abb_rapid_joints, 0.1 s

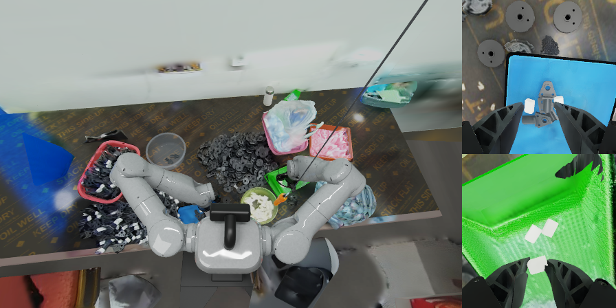R joints -147 49 99 -105 46 14 23, 372 -325 48, 9 -3 -100, 99 9 9, 24. L joints 165 50 -132 -137 -113 46 38, 202 120 68, 1 0 -100, -94 -35 -1, 37. Camera -134 3 1358, 46 0 -89, 3 -100 2
T_ROB_R: MoveAbsJ [-147.3,48.5,98.8,-104.5,45.9,13.8,22.9], vmax, fine, tool0;
T_ROB_R: g_MoveTo 23.5;
T_ROB_L: MoveAbsJ [165.0,49.9,-131.9,-136.6,-112.5,46.1,37.5], vmax, fine, tool0;
T_ROB_L: g_MoveTo 36.7;

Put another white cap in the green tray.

T_ROB_R: MoveAbsJ [-151.6,48.6,100.0,-102.2,45.8,13.2,21.4], vmax, fine, tool0;
T_ROB_R: g_MoveTo 0.0;
T_ROB_L: MoveAbsJ [167.8,52.8,-131.2,-136.7,-113.6,43.3,40.8], vmax, fine, tool0;
T_ROB_L: g_MoveTo 37.7;
